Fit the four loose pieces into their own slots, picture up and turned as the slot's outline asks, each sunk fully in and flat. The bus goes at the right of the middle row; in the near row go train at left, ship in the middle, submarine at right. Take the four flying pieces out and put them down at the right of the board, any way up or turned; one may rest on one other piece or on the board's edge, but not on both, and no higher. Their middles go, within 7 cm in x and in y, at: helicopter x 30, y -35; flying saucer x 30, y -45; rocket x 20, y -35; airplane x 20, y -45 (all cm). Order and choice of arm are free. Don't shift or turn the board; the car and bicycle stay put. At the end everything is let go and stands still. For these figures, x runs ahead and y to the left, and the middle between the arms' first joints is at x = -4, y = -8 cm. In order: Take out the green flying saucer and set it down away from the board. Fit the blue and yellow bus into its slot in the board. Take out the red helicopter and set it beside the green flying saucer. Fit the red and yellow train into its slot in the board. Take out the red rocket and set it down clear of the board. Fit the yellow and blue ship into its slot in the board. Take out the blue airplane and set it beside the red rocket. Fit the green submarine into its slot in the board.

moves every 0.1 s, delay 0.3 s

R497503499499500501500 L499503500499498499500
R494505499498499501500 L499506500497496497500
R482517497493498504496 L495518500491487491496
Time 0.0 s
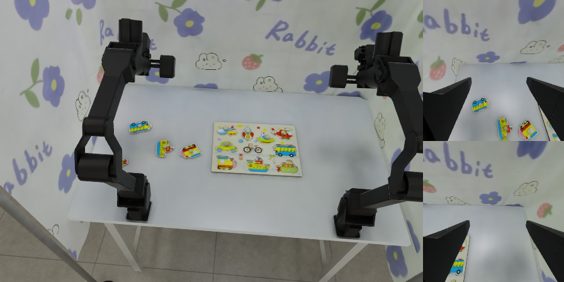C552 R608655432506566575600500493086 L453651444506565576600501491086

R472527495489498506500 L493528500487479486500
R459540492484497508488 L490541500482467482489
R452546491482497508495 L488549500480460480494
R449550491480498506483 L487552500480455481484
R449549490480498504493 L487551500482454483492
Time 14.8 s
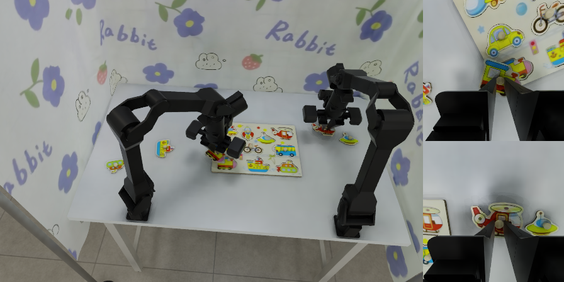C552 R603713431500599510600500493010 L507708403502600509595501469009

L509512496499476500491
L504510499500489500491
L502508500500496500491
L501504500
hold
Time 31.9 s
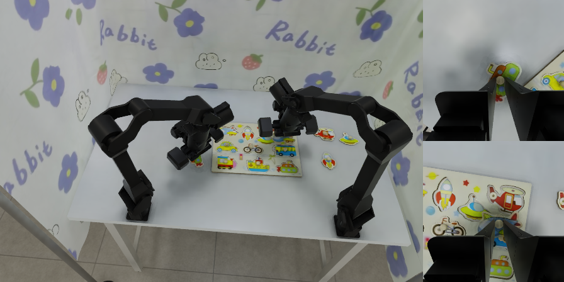C552 R567709419498596529600500507010 L494708398489598516584500554009

R553500483 L572498498501549500491
R553500483 L572498498501549500491
R553500483 L571498497501549500491
R553500483500499499491 L570498497501549500491
R550505484 L565501498502546500491
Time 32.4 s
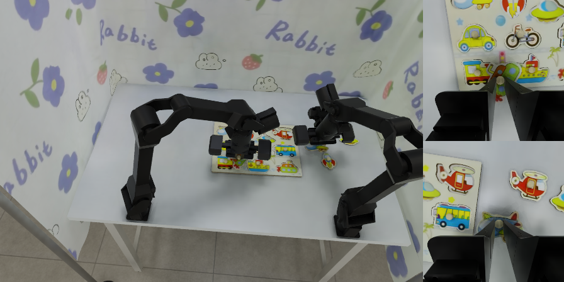C552 R594709410497596529600501507010 L530708397505598519596500471009

R547508485 L562504497501543499491
R534512489 L545509498501532499491
R524513493 L530511499501522500491
R511512497 L514509500500510500491
R504509499 L506507500500504500491
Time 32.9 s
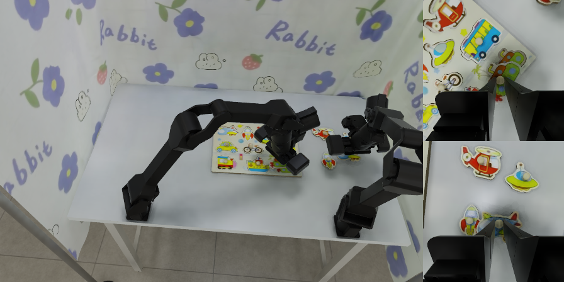C552 R618712402497596529600500508010 L561711396518598510549500413009

R500504500 L501504500
hold
hold
hold
hold
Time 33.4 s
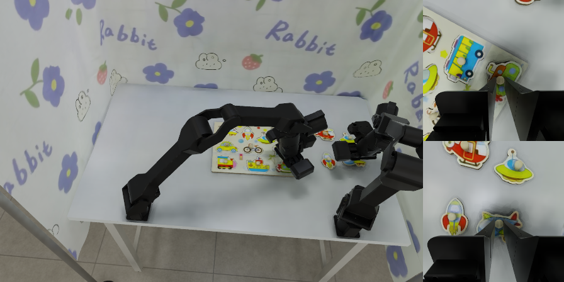C552 R620716401497596528600501508010 L565714396518598509541500409009

R500501500 L500500500
R500502500 L500502500
R500504500 L500504500
R500506499 L500505500
R500507499 L500507500
R500506500 L501506500
R500505500 L500505500
R500503500 L500503500
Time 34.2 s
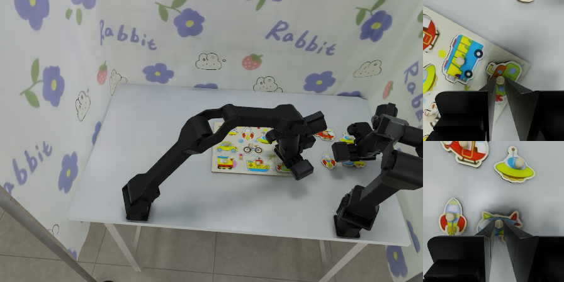C552 R620717401497596529600501508010 L565716396518598509541500409009

R499502499 L500502500
hold
hold
hold
hold
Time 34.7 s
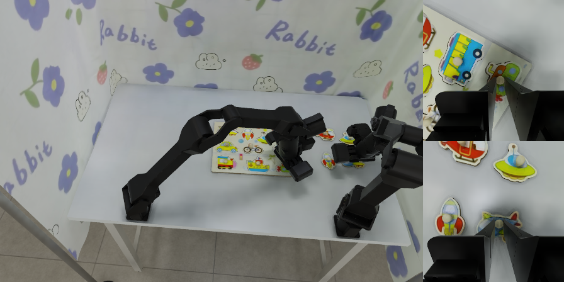C552 R620718402497596529600501508010 L565717396518598509541500409009

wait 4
R500498499500500500522 L500498500500499500522
R500496499500500500522 L500496500500499500522
R499487499500500500520 L500487500500500500521
R500479500 L500478499
R500465500500502500509 L497463499500500500508
R500455500500503500510 L495453498500500499509
R500452500500507500520 L482452494501502498521
R500456499500512500514 L470456490501503497514
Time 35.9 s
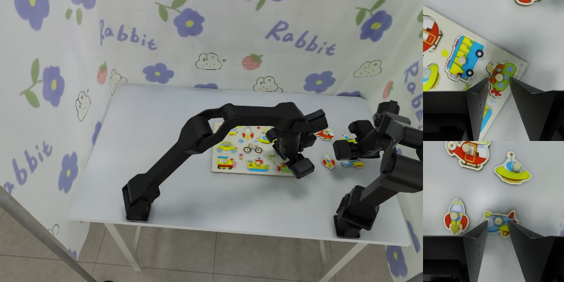C552 R620710402497596529600501508036 L565710396517598508542500409036

R500472499500518500525 L456473485502505496523
R501486500500522500513 L449487483503506495514
R501496500500520500519 L453497484502505495520
R501498500500517500508 L461498486502504496509
R501500500500510500509 L476499491501502497508
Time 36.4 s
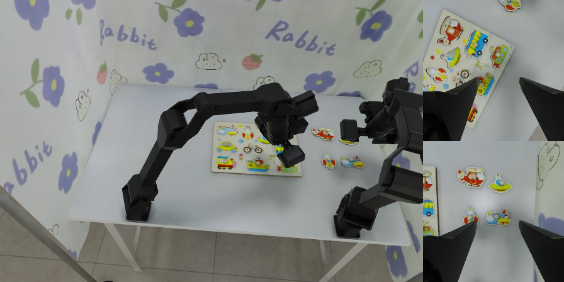C552 R620693402504596528599501484076 L548692390523597509536500407076

R500500500500505500500 L487500496
L496499499
L498499500
L500498500
hold
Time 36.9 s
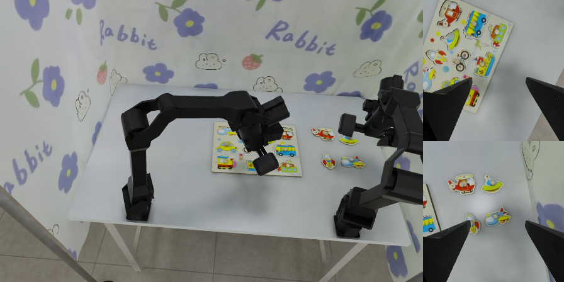C552 R620693402509596527595500468085 L537692386527596510533500406085

hold
hold
hold
hold
hold
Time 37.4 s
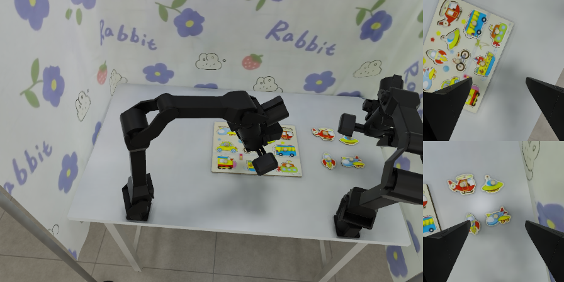C552 R620693402509596527595500468085 L537692387527596510533500406085

hold
hold
hold
hold
hold
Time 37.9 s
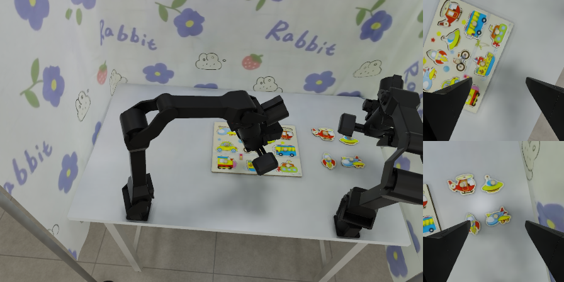C552 R620693402509596527595501468085 L537692387528596510533500406085

hold
hold
hold
hold
hold
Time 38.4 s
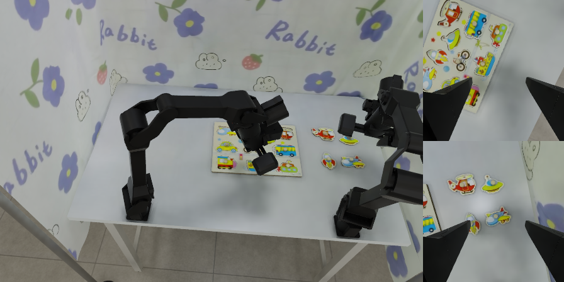C552 R620693402509596527595501468085 L537692387528596510533500406085

done
